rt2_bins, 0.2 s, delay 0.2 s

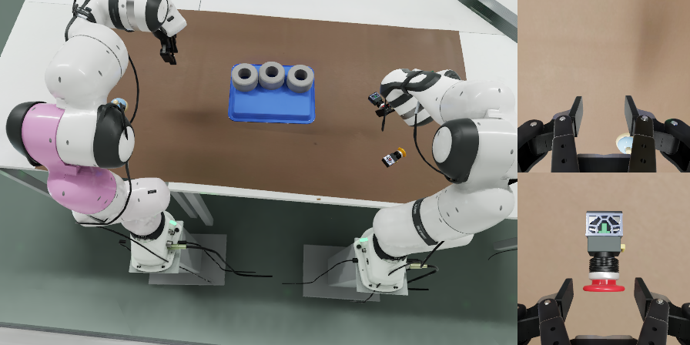R 498 -409 18, 30 22 -93, 59 -81 -1, 64. L 514 362 212, 0 0 -100, -100 -7 0, 47. Camera -214 19 1117, 35 2 -94, 9 -100 1

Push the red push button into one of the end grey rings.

0 128 128 128 128 128 128 185 128 128 128 128 128 128 117
